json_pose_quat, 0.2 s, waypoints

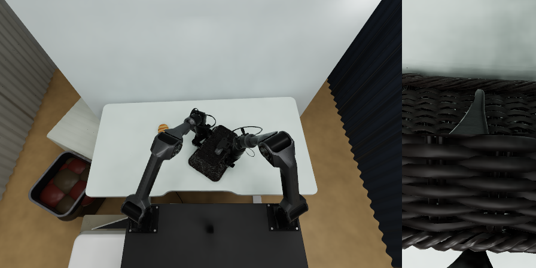R 293 -116 39, 0 5 -100, 83 -56 -2, 70. L 403 41 37, -9 -5 -99, 81 -58 -4, 70. Camera -145 36 1144, 47 1 -88, -1 -100 -1
{"right": {"position": [0.293, -0.116, 0.039], "rotation": [0.022, -0.884, -0.468, -0.014], "gripper": 0.070}, "left": {"position": [0.403, 0.041, 0.037], "rotation": [0.003, 0.888, 0.458, -0.052], "gripper": 0.070}}

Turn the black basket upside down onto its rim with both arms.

{"right": {"position": [0.336, -0.114, 0.043], "rotation": [0.026, -0.833, -0.552, -0.024]}, "left": {"position": [0.406, 0.055, 0.040], "rotation": [0.012, 0.834, 0.548, -0.053]}}
